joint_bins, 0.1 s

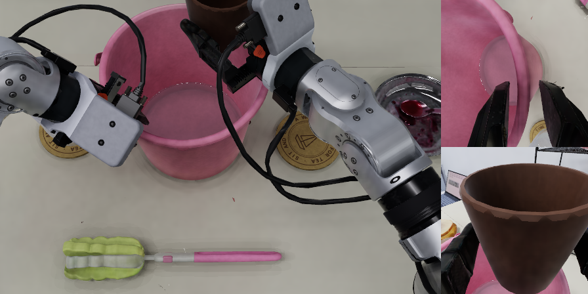R joints -76 -55 54 12 81 12 8, 445 -48 262, 73 67 -10, 68 -74 1, 73. L joints -93 58 -74 15 -25 -5 -69, 342 51 173, 11 -53 -84, -76 49 -42, 26. Camera 82 -59 693, 42 2 -91, 4 -100 0

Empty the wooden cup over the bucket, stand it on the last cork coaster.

126 126 135 126 105 119 128 99 128 128 128 128 128 128 127 0
